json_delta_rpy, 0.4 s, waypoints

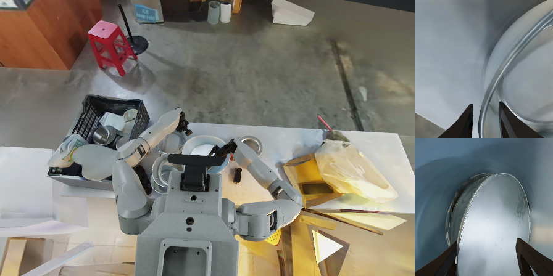R 456 -55 100, -14 63 -77, 48 72 50, 56. L 674 170 67, -3 1 -100, -70 71 3, 25. Camera -128 -48 1467, 47 2 -88, 5 -100 1

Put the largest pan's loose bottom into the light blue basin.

{"right": {"position": {"x": 0.0, "y": 0.0, "z": -20.0}, "rotation": {"roll": -9.5, "pitch": 6.2, "yaw": -0.5}, "grip": 0.73}, "left": {"position": {"x": -0.5, "y": 10.0, "z": 70.0}, "rotation": {"roll": -0.3, "pitch": -0.3, "yaw": 0.9}, "grip": 0.29}}
